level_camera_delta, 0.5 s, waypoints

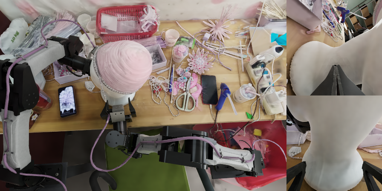R -97 675 216, -12 4 99, 99 -4 12, 90. L -150 640 338, 93 27 -25, 9 -82 -56, 0. Camera 727, 2 94 34, 100 -2 0

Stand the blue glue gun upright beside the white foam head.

R501492501501502501500 L498495500497499498500
